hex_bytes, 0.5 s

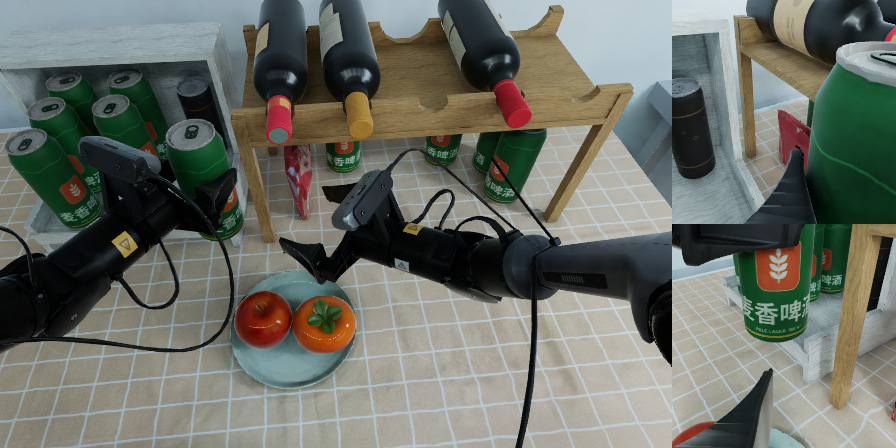R -46 439 354, -83 22 50, 52 1 85, 97. L -174 370 378, 45 17 88, 89 -1 -46, 65. Camera 595, -3 79 62, 100 3 0

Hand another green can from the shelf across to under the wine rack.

8C861D83591A7C87B7023829B528185107E18277ED
